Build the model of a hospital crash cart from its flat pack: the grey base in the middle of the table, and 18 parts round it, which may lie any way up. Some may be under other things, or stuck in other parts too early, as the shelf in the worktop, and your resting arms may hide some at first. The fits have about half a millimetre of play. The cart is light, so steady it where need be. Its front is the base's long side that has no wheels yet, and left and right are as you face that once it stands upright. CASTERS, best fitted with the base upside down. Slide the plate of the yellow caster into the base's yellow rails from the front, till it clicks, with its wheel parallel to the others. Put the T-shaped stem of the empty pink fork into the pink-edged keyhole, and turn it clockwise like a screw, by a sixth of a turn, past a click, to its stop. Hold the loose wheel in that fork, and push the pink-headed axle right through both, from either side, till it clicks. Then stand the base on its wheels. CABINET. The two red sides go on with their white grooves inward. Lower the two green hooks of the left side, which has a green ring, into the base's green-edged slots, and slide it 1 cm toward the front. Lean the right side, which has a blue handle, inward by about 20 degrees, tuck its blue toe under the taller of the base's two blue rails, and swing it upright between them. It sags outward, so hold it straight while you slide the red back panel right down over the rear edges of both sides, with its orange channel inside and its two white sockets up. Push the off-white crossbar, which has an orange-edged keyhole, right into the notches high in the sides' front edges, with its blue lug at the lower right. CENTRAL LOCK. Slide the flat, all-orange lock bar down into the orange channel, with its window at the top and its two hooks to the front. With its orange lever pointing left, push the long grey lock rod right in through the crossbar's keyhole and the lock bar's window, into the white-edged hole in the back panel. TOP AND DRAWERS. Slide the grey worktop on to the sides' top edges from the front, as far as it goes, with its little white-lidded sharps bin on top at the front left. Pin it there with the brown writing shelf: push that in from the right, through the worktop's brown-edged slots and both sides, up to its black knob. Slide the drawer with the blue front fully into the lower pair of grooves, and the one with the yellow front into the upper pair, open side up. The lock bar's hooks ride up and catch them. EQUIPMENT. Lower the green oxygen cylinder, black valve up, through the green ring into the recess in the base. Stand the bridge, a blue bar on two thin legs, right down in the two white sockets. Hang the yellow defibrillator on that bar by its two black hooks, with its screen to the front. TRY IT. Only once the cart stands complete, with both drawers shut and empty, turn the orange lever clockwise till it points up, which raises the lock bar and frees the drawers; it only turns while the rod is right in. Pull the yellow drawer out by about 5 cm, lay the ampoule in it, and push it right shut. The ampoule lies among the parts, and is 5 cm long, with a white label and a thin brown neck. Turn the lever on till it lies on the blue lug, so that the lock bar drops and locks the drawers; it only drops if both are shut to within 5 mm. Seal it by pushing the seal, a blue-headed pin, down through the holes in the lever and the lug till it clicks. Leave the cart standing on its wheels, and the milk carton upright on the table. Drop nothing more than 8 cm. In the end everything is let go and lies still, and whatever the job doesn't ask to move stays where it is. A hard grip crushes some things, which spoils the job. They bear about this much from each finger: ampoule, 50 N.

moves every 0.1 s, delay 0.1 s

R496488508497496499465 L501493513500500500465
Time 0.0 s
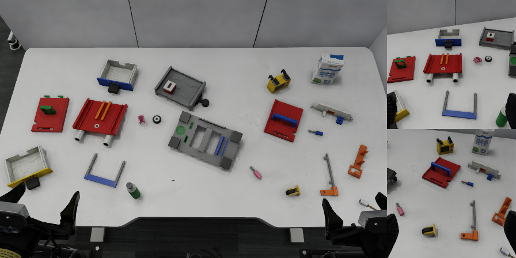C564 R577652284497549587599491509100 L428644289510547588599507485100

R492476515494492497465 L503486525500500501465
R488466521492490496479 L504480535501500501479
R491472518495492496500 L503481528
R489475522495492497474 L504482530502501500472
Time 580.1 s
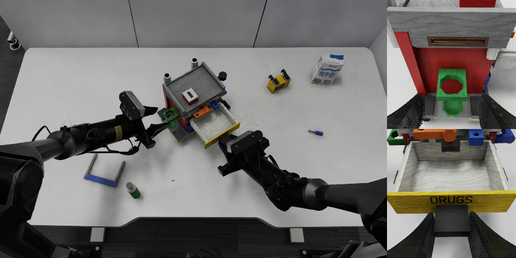C564 R520684331452550572583500555030 L477681347571550549557500418050

L505504504
L510506507
L512507509
L507505507
L505506507
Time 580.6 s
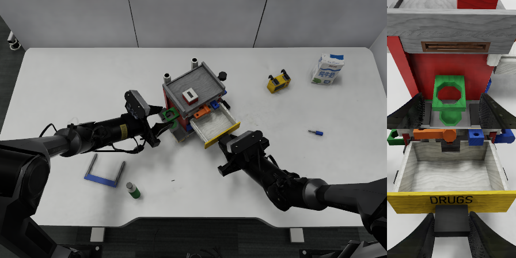C564 R520684331452550572583500555030 L481682349572549548556499417050

L504506506
L504507506
L504506506500499501500
L504507506
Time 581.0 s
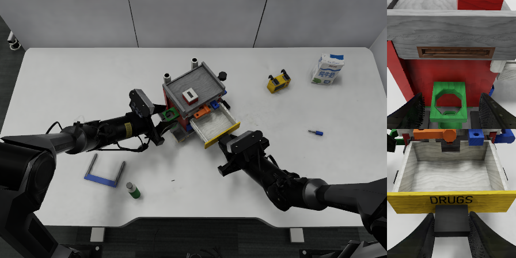C564 R520684331452550572583500555030 L483684351573549548556499417050

L504506506
L502505505
L500503503
L498503502
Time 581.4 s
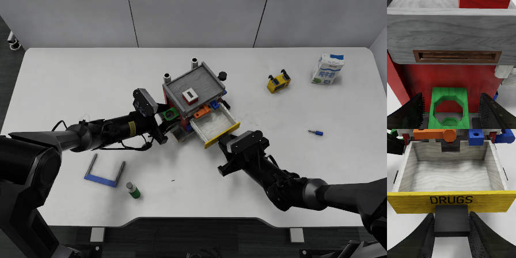C564 R520684331452550572583500555030 L485685352573548548556499417050

L498503501
L498503501
L498503501
L498502501
L498501501500500500460
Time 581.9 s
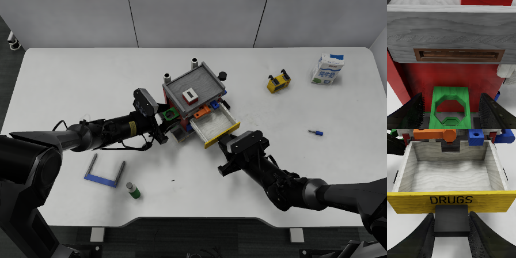C564 R520684331452550572583500555030 L485685352572549549556499417050

L499500500500500500460
L499500500500500500465
L500500500500500500469
L500500500500500500469
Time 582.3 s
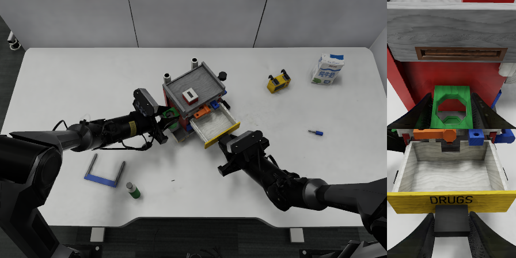C564 R520684331452550572583500555030 L484686352572549549556499417032

L499500500500500500469
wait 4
R499500501
R499500502
R498500502501499500490
R498501503
R498501503
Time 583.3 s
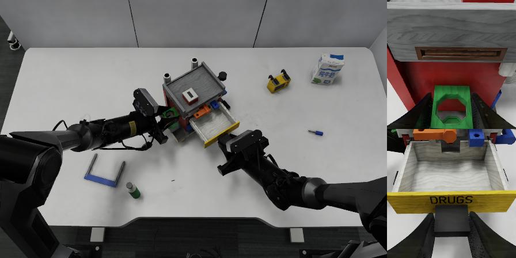C564 R519684331452550572583499556030 L484686352572549549556499417032

R498499504
R498497504
R498497503
R498496504502500501490
